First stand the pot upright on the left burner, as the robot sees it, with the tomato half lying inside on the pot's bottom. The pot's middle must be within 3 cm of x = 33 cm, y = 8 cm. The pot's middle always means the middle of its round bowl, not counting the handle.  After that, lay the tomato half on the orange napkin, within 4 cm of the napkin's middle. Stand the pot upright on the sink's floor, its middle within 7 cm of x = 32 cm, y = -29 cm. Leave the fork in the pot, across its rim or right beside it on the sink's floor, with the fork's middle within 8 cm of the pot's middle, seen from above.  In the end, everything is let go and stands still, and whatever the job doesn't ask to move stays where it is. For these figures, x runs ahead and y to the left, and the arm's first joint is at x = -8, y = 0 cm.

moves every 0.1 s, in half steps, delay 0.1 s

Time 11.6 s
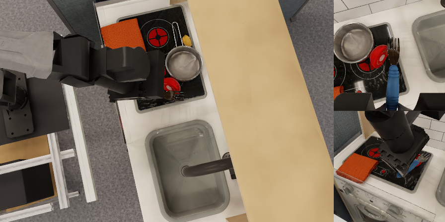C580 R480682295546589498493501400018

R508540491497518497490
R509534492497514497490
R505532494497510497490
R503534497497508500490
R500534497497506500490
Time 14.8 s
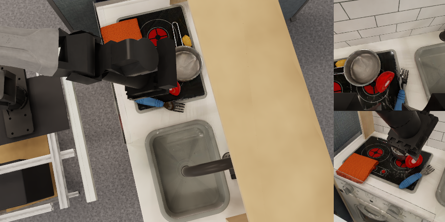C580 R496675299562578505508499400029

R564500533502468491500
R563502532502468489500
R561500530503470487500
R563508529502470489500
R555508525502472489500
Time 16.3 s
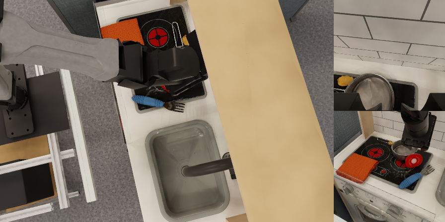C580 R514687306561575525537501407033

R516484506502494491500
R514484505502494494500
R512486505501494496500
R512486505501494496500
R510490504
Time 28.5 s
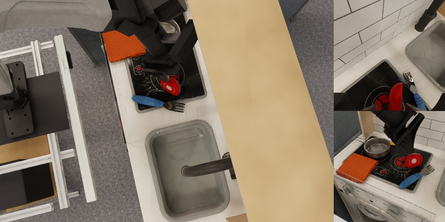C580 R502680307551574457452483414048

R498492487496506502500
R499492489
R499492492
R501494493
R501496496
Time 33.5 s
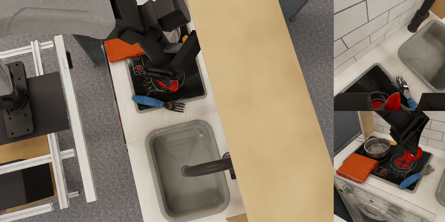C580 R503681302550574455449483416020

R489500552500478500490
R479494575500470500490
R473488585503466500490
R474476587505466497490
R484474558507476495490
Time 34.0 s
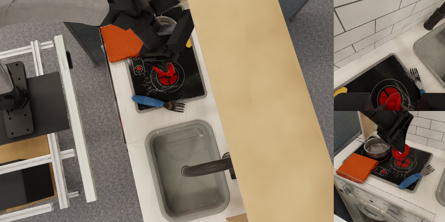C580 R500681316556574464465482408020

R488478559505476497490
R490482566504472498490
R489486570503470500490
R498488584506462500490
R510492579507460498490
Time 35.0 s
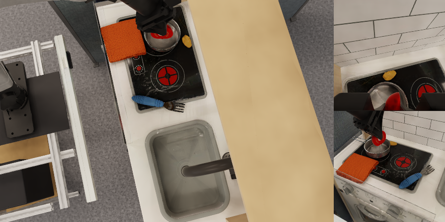C580 R500680337566574489498487401020

R498536511500486503490
R498530509500490503490
R501526508501492501490
R499530504501494501490
R496534502500494503490
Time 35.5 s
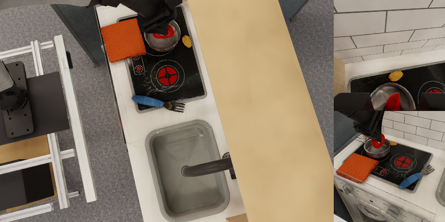C580 R500684339567574494503488401020

R496536502499494504490
R496530502499496504490
R497524500
R497518500
R496516499
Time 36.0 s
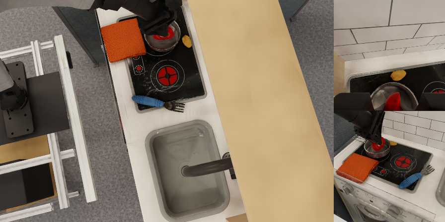C580 R500687339567574495505488401020

R494516498
R494516498
R494516498
R494510498
R497504497
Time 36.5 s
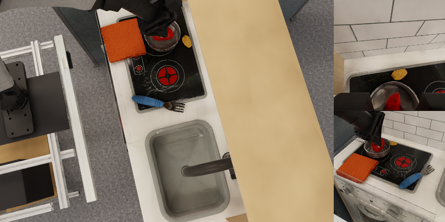C580 R499689339566575495506488401020

hold
hold
R501498499500500500526
R500498500500500500526
R490478502501500501525
R483460504
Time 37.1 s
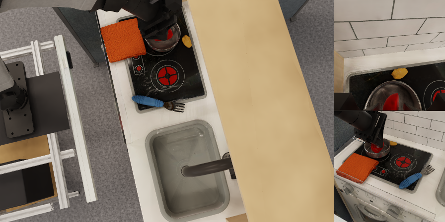C580 R499689339566575495506488401047

R480432493509500508500
R479402487515500513500
R490414496519502509500
R496442502517502505500
R489482506513502503500
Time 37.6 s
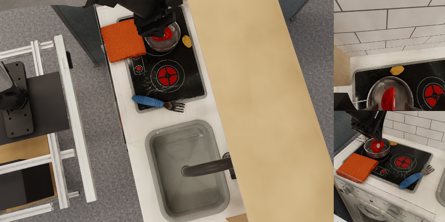C580 R497679338563578500507494400046

R486502506507502507500
R489500503506502502500
R492496501
R493496499
R499490501
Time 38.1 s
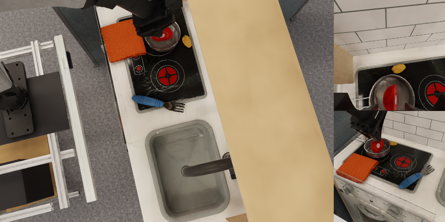C580 R495680338560580502508497400046

R500488500
R500488500
R500488500
R500488500
R500492500
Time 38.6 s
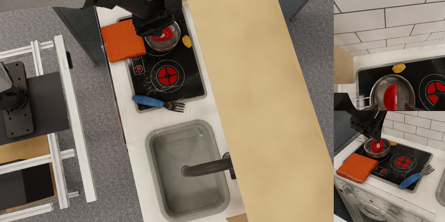C580 R495680339561579503507498400046

R500496500
hold
hold
hold
hold
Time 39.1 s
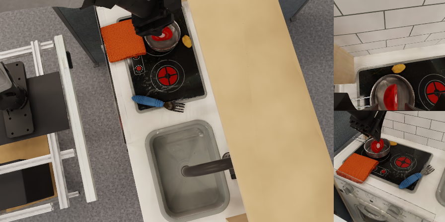C580 R495679339561580503507498400046

hold
R507516501
R513532501
R513536501
R514548502
R510554501
R508552499
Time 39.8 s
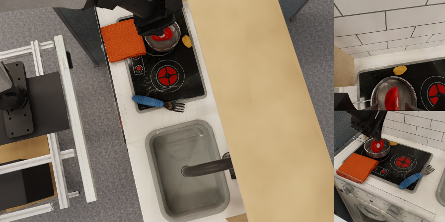C580 R497682339561579503507499400046

R510548498
R510540498
R510540498
R507540498
R507542498
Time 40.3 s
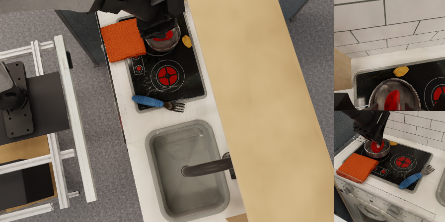C580 R498686339562579503506499400046

R505538497
R503534497
R501528496
R500526497
R498528496
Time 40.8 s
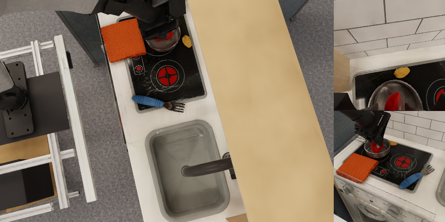C580 R499687340562578503506499400046

R498528496496498504500
R498524496498498506500
R500514497
hold
hold
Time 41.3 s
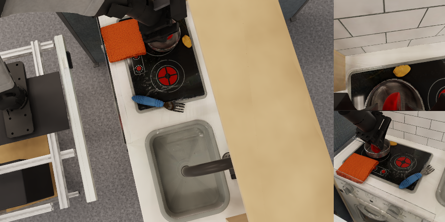C580 R498691339560580503507498400046

hold
hold
R501498501500500500460
R501498501500500500460
R501498501500500500468
R501498501499500499477
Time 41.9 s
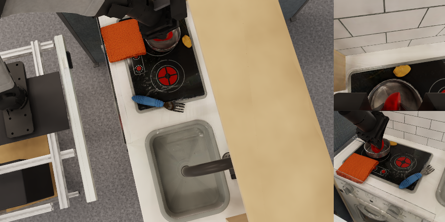C580 R498691339560580503507498400023

R501498501499500499477
R501498501500500500477
R501484499
R501470499
R501448501
R501430501
R500438500
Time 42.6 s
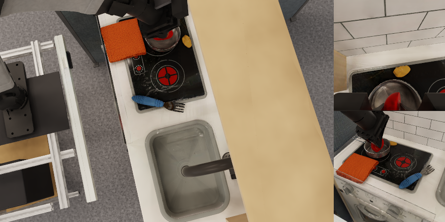C580 R499688339559581503507498400023

R497452497
R493470496
R491480495
R497480497
R501482501
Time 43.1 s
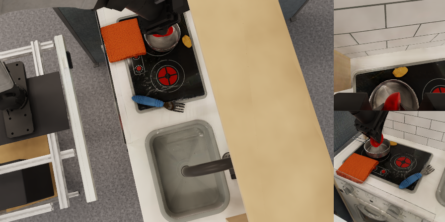C580 R498683339558581502508497400023

R503488503
R503494503
hold
hold
R474494496
R444488491
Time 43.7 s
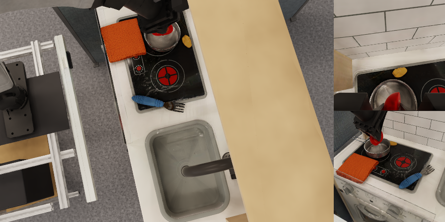C580 R498681339560580503508498400023

R437490487
R424504486501502501490
R417518485
R408528480500504506490
R434522484
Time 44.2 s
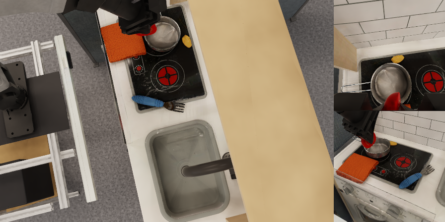C580 R484678336560579506509500400023

R451530489
R458540490
R457550488
R463544491499504501490
R477532496501506499490
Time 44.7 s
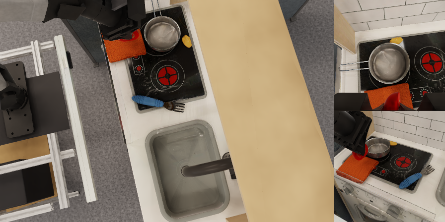C580 R475682334558581505509500400023

R489526498504506496490
R494526500503504497490
R494530498
R494530498
R491534498
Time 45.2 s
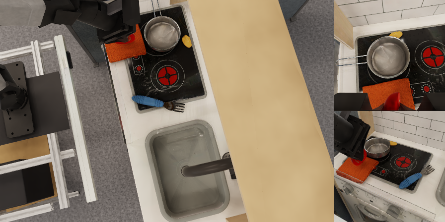C580 R474685334560580506508502400023

R491534498
R491530498
R494526498
R494524498
R493524496
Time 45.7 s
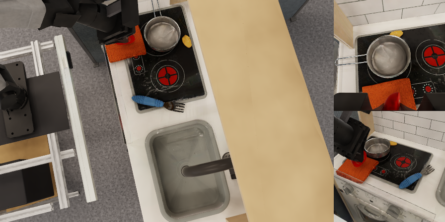C580 R474686335561579507508503400022

R491526495
R491526495
R491524495
R496516496
R499506499
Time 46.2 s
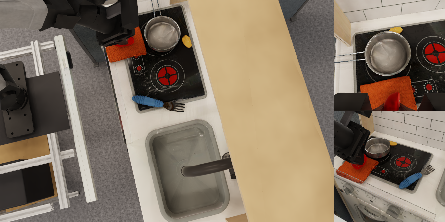C580 R472689334559580505507501400022

hold
hold
hold
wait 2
R499500499500500500527
R499498499500500500527
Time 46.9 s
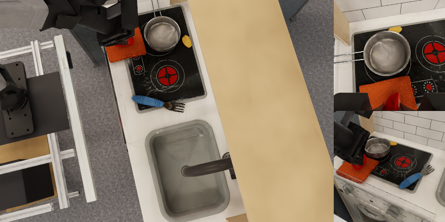C580 R473689334560580505507501400023

R493478499500500500526
R486456498500502500505
R476416494500504500500
R471378493501508499500
R481362473500510500500
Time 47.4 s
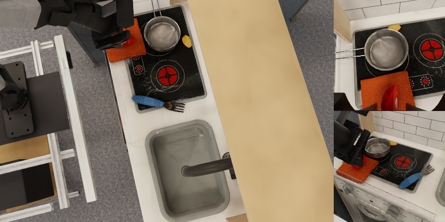C580 R470681334560580505506501400049

R484370449499512504500
R492426418494512510500
R501476402491512516500
R507506405491508519500
R515518420495504514500
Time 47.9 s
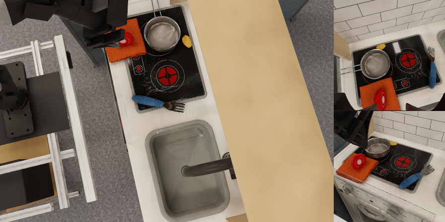C580 R473665321560580497494501400049

R524526431498504509500
R532532437499504504500
R536542441500506503495
R540546442500506500495
R545544443501508496500
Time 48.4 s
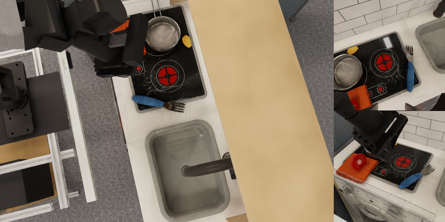C580 R478673306555583489484498401042

R545540449501504496500
R544534459502502494500
R541526469502500494500
R534520477502498494500
R525512484502498494500
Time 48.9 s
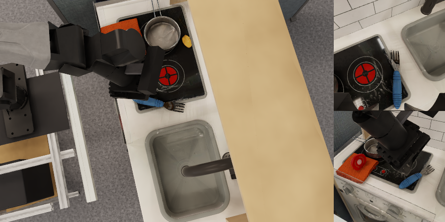C580 R484681296555582485477497403044

R519514488502496494500
R515514492503496497500
R514516491
R512516492
R512514492
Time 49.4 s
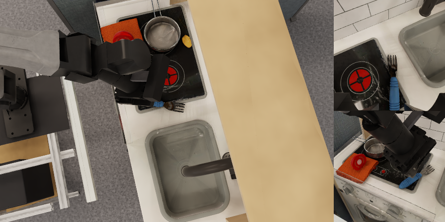C580 R487684294556581485477498403044

R509516492
R509516492
R508510494
R505504497
R506500500
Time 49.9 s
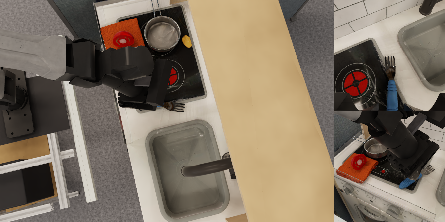C580 R488686293556581485477498403044

hold
hold
hold
hold
hold
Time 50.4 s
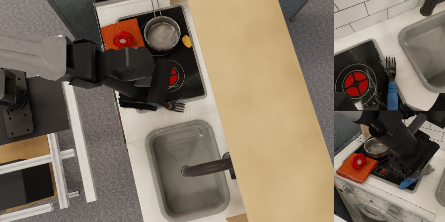C580 R488686293556581486478498402044

hold
hold
hold
hold
R505510497
R510520495
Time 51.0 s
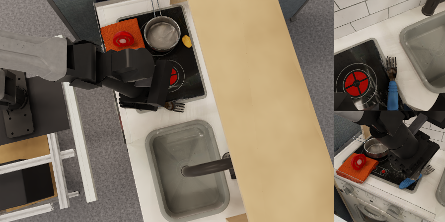C580 R488686293556582487479499402044

R510524495
R508524497
R504518498
R504516498
R503518500
